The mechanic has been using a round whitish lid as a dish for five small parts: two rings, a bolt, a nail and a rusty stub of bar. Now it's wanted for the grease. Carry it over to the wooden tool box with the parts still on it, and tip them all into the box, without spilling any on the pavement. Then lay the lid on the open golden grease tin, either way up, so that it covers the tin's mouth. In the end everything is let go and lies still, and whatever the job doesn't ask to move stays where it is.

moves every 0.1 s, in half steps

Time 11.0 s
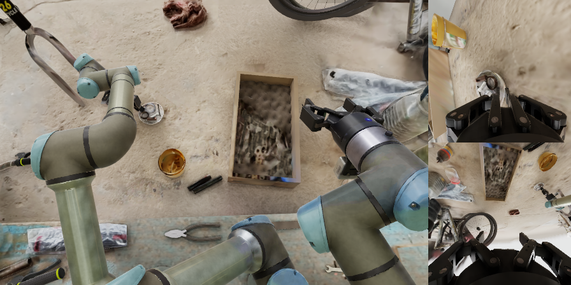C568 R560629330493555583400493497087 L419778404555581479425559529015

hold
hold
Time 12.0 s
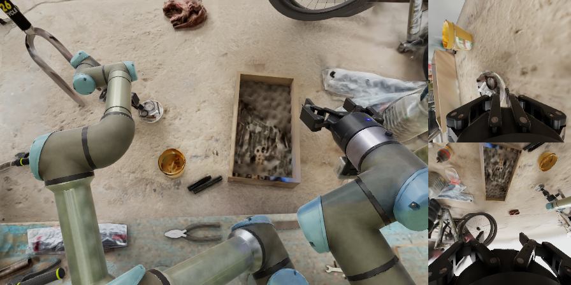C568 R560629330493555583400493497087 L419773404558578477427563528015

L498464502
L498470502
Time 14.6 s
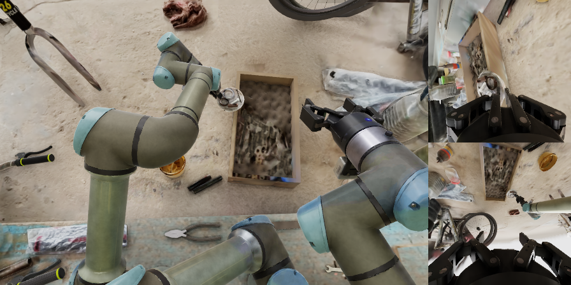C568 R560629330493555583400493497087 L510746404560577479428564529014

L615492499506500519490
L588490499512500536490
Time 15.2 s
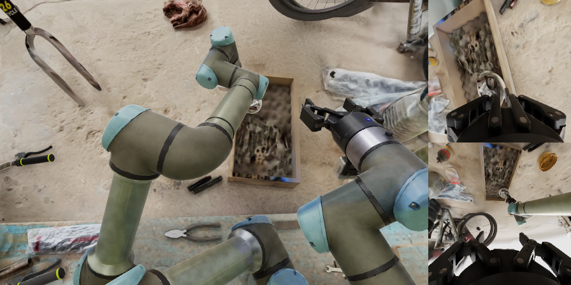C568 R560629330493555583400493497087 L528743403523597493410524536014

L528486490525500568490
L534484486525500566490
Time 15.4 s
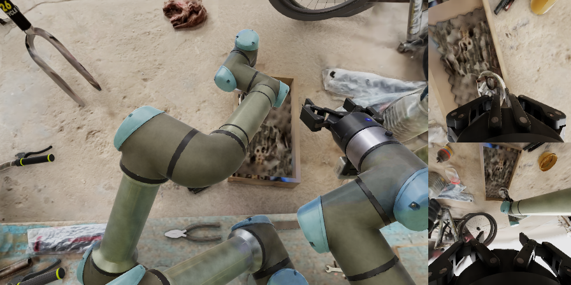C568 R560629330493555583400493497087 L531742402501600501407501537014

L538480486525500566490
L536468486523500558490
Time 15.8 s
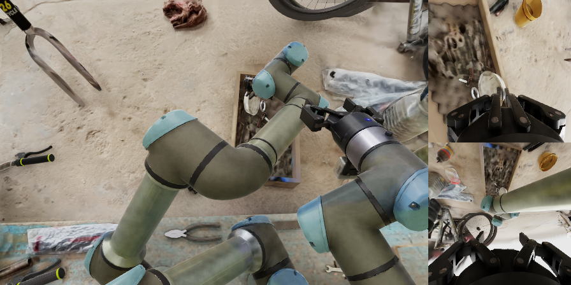C568 R560629330493555583400493497087 L537735400466593515414463534013

L510460498513500532490
L498470500505500515490
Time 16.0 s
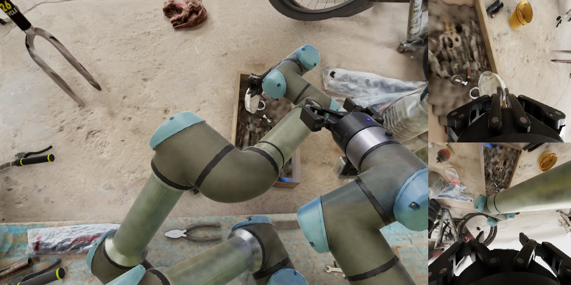C568 R560629330493555583400493497087 L537732400458589518417455533013

L496480501504500509490
L494492501
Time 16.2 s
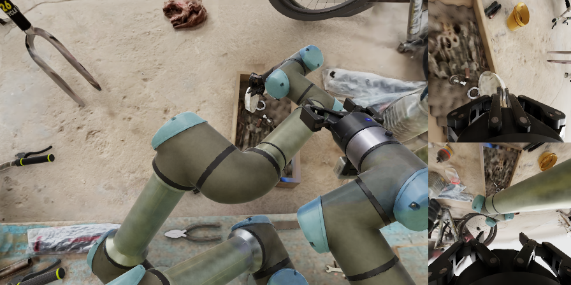C568 R560629330493555583400493497087 L537730400456588518418453532013

L497494503
hold
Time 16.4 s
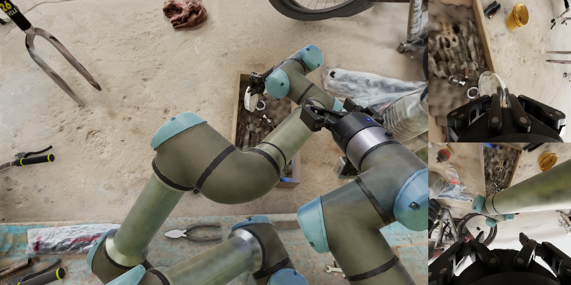C568 R560629330494555583400493497087 L537730400456588519418452532013

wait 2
L494504499496500491490
L489506498492500483490
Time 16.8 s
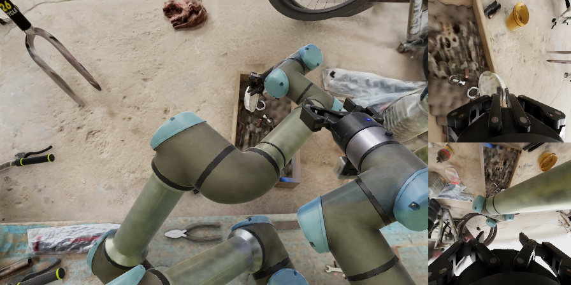C568 R560629330493555583400493497087 L536730400458589518417455533013

L464510485486500462490
L443514474483500451490
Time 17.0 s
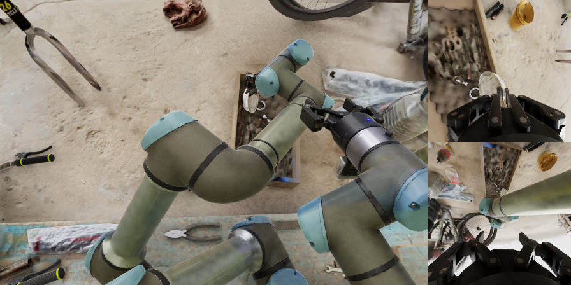C568 R560629330493555583400493497087 L533731399469594513412466535013

L408520455477502431490
L395524443473502426490
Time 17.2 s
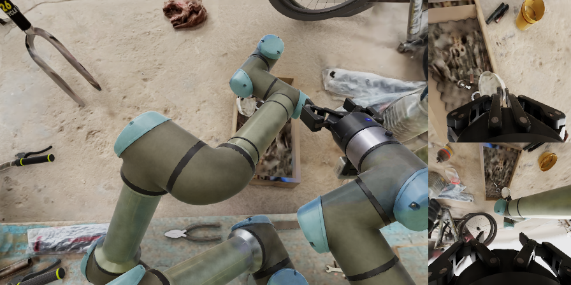C568 R560629330493555583400493497087 L525733395490599506408489537013

L375530425470502419490
L369532418470500419490
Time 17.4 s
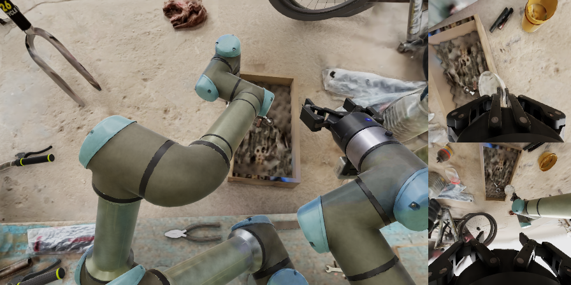C568 R560629330493555583400493497087 L516735390509600499408509537013

L360532406472500420490
L357530400475502426490
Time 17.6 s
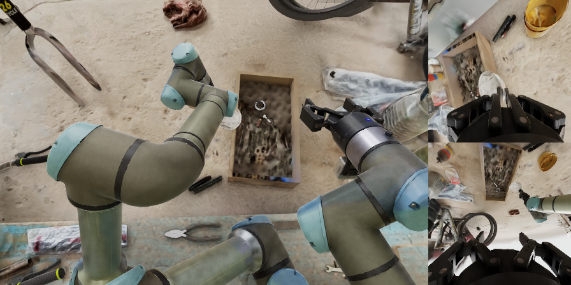C568 R560629330494555583400493497087 L501739379540591488416541534013

L356526395480502439490
L356522395483500449490
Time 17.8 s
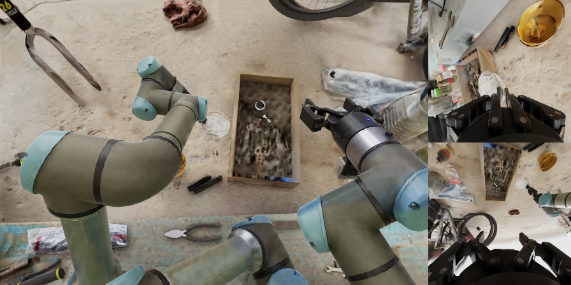C568 R560629330494555583400493497087 L487741370556581482426559532013

L362518393487500470490
L365512397494500483490
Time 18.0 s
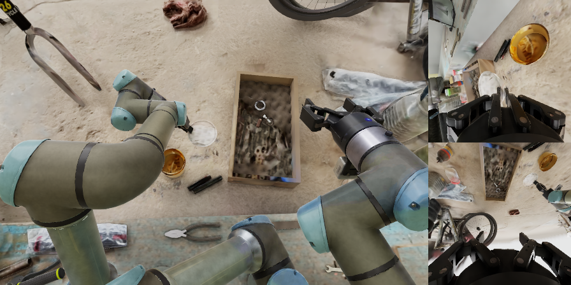C568 R560629330494555583400493497087 L475742360564574479432567529013

L376512402
L382514409
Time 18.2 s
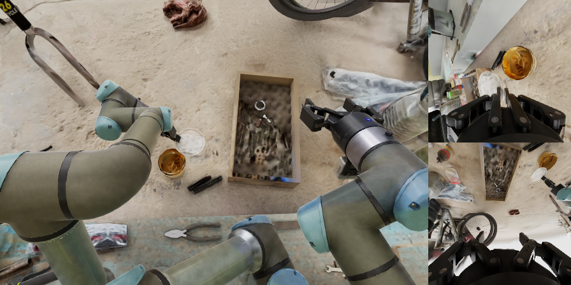C568 R560629330494555583400493497087 L463743352565573479433568529013

L401514423
L414516435
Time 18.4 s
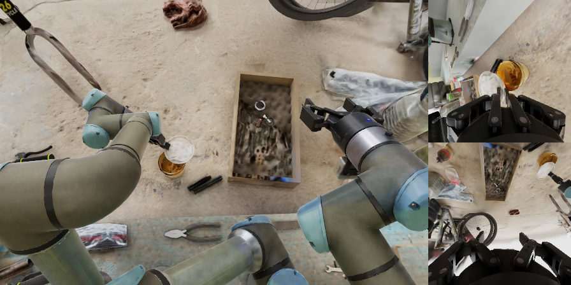C568 R560629330494555583400493497087 L454744345565573479433568529013

L441514456
L458510468
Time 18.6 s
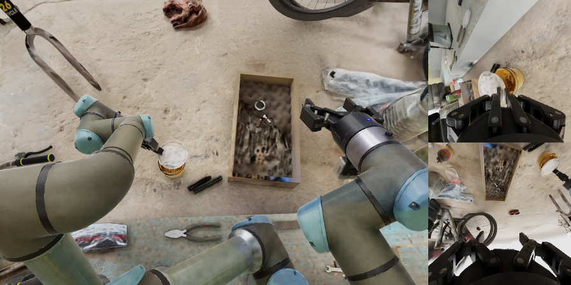C568 R560629330494555583400493497087 L449746341565573479433568529013

L482504485
L492502492
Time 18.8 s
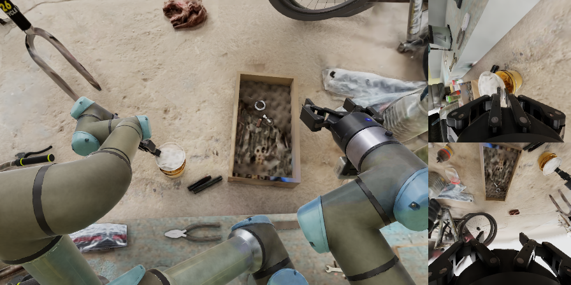C568 R560629330494555583400493497087 L447746340565573479433568529013

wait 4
L500504500
L502510500
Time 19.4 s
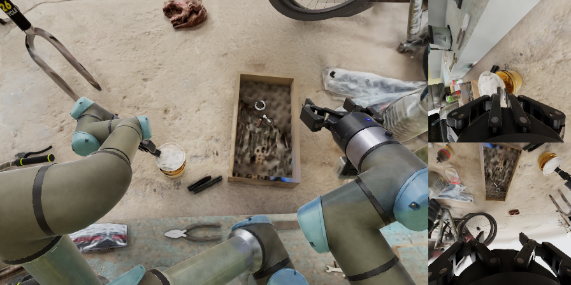C568 R560629330494555583400493497087 L447746340565573479433568529013

L502518500500500502490
L502526500
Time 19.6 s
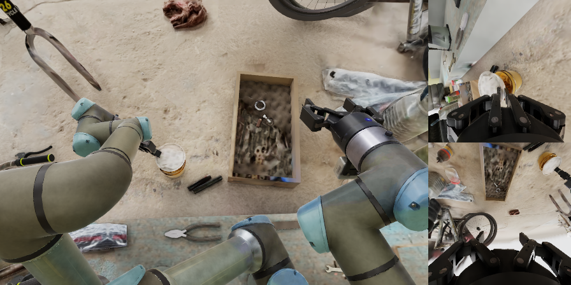C568 R560629330494555583400493497087 L447748340564574479432567529013

L502530500
L502532500
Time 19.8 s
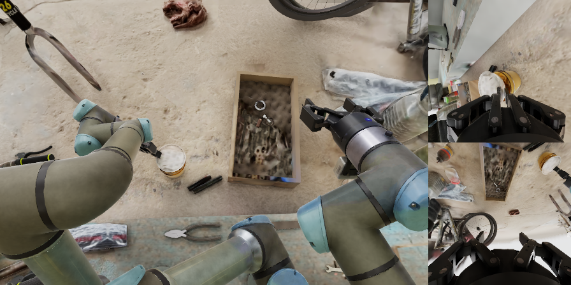C568 R560629330494555583400493497087 L447750340564574480432567529013

L502526500
L502520500
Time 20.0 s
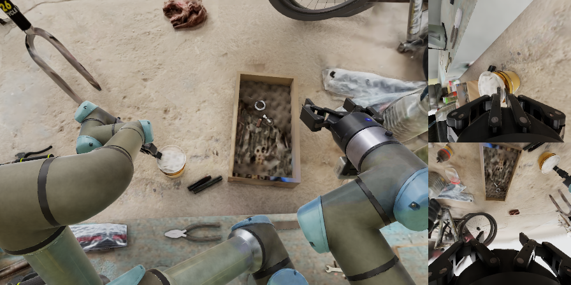C568 R560629330494555583400493497087 L448752340564574479432567529013

L502512500
L502510500
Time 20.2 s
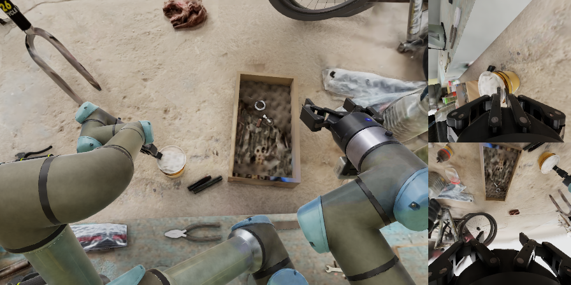C568 R560629330494555583400493497087 L448753339564574479432567529013

L500506500
hold
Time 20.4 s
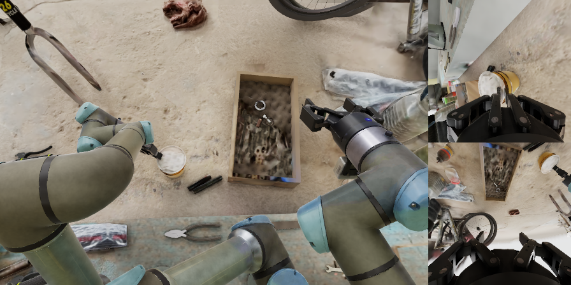C568 R560629330494555583400493497087 L448754340564574479432567529013

hold
hold
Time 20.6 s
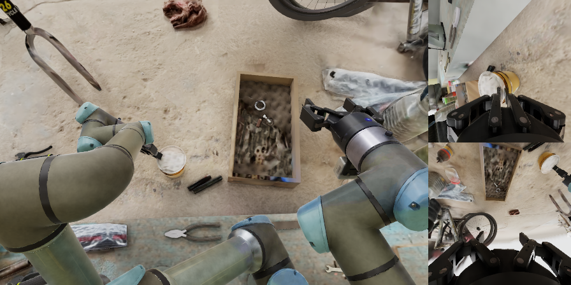C568 R560629330494555583400493497087 L448754339564574479432567529013

L502504500498500500540
L502504500498500500540
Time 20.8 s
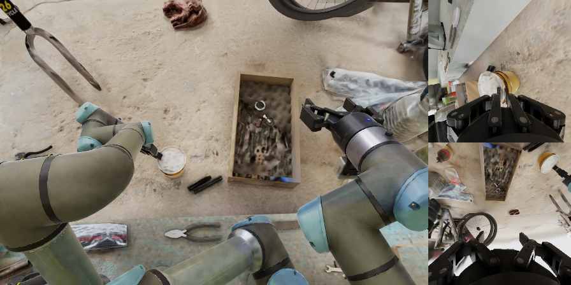C568 R560629330494555583400493497087 L448754339564574479432567529019

L500504500498500502540
L498500500500500500536
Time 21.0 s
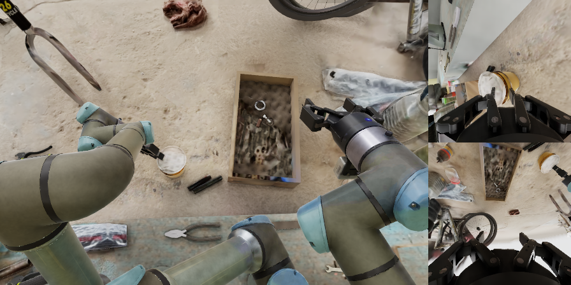C568 R560629330494555583400493497087 L448754339564574479432567529044

L491490504500500500522
L485480505500500500509
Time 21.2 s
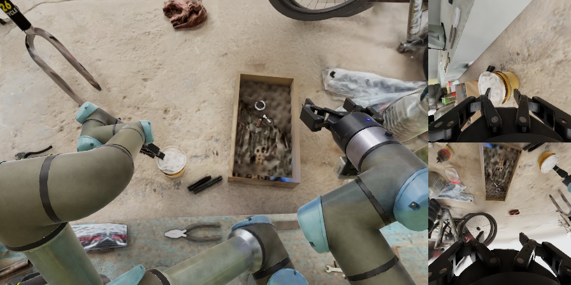C568 R560629330494555583400493497087 L447754340564574479432567529060

L474462510
L470448511
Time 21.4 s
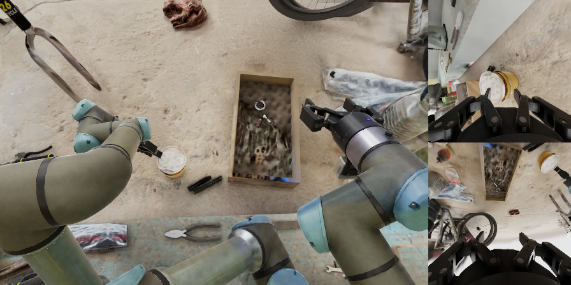C568 R560629330494555583400493497087 L445750340564574479432567529060

L466438514
L466436512
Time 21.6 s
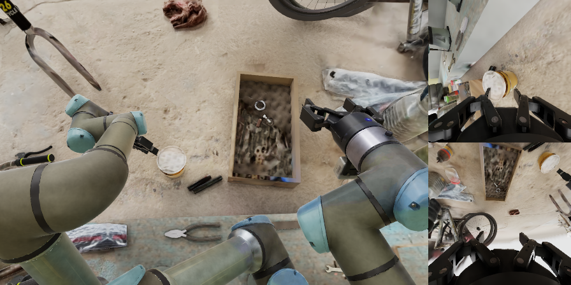C568 R560629330494555583400493497087 L442745341564574479432567529060

L472446510
L479458507
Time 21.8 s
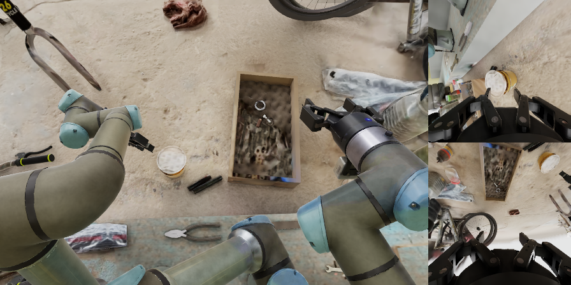C568 R560629330494555583400493497087 L439740342564574479432567529060

L491480504
L495490503
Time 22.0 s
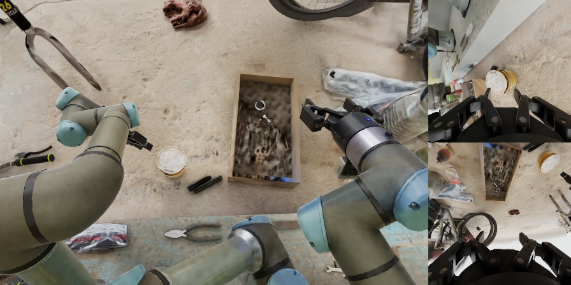C568 R560629330494555583400493497087 L438738342564574479432567529060

hold
hold
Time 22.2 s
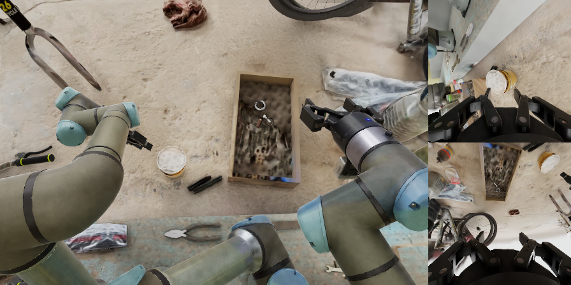C568 R560629330494555583400493497087 L438738343564574479431567529060

hold
hold
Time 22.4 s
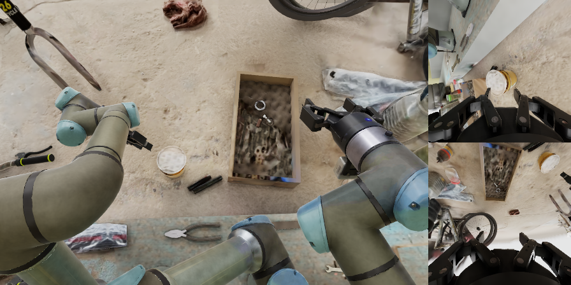C568 R560629330494555583400493497087 L438738343564574479431567529060

hold
hold
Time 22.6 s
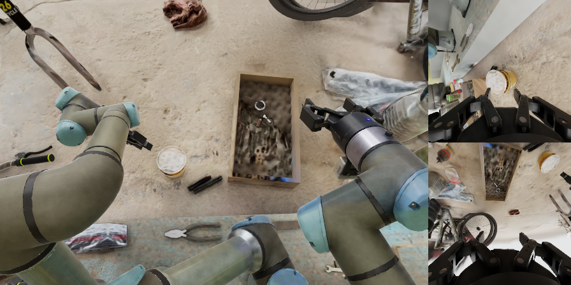C568 R560629330494555583400493497087 L438738343564574479431567529060

hold
hold
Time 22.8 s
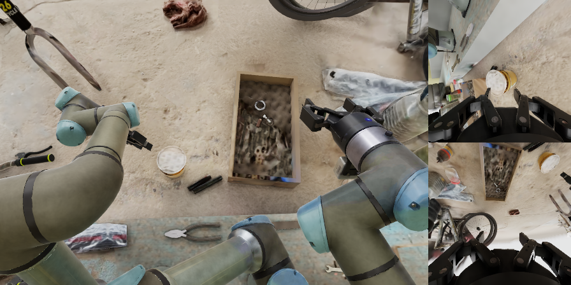C568 R560629330494555583400493497087 L438738343564574479431567529060

hold
hold
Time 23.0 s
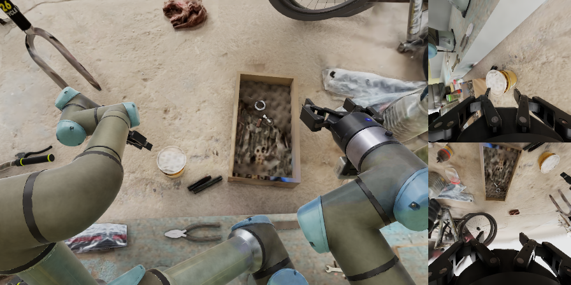C568 R560629330494555583400493497087 L438738343564574479431567529060

hold
hold
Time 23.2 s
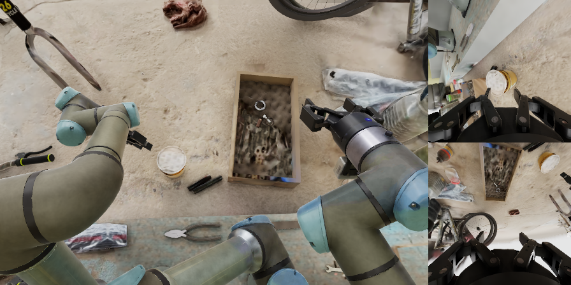C568 R560629330494555583400493497087 L438738343564574479431567529060

done
